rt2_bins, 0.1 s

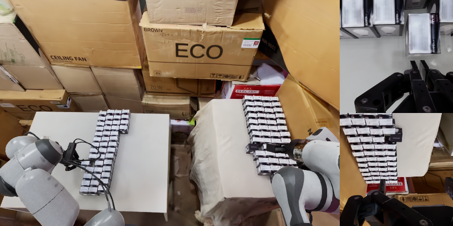R 347 -363 588, 46 0 -89, 0 100 0, 88. L 404 619 22, -2 -42 -91, -100 4 0, 9. Camera 27 41 1381, 49 2 -87, 4 -100 0

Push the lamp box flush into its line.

0 128 128 128 128 128 128 0 128 122 128 128 128 128 239
